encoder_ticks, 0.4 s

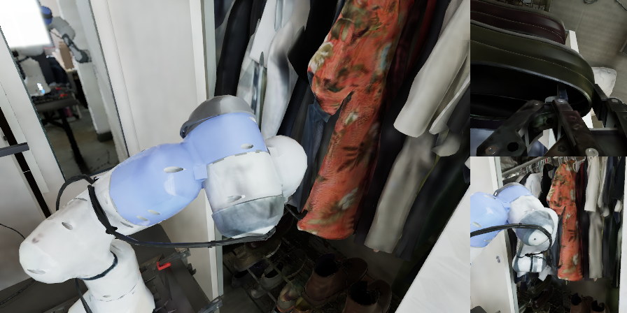R joints -57 50 54 -134 -62 152 -62, 482 110 -23, 0 25 -97, -96 -26 -7, 27. Camera 8 -481 737, 48 69 -54, 82 -57 0
1397,2622,2665,527,1348,3775,1343,27

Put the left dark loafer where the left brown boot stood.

1500,2637,2637,558,1333,3811,1428,0
